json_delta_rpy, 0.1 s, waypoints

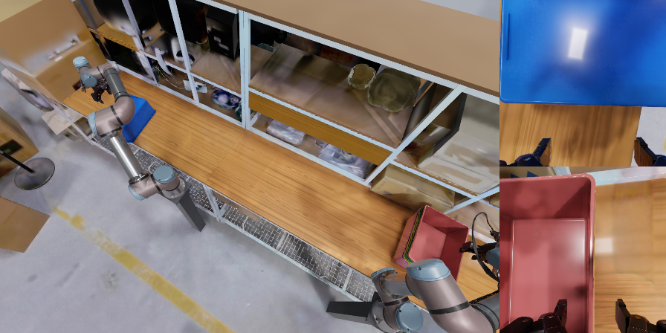R 409 -873 235, 5 9 -99, -7 -99 -9, 55. L 260 1463 193, 0 0 -100, -98 -19 0, 88. Camera -303 -58 1479, 41 25 -88, 51 -86 0

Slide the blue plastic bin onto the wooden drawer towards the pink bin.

{"right": {"position": {"x": 0.0, "y": 0.0, "z": 20.2}, "rotation": {"roll": 0.1, "pitch": -0.4, "yaw": 0.1}, "grip": 0.79}, "left": {"position": {"x": 0.1, "y": 0.3, "z": 0.1}, "rotation": {"roll": -0.1, "pitch": 0.0, "yaw": 0.0}}}
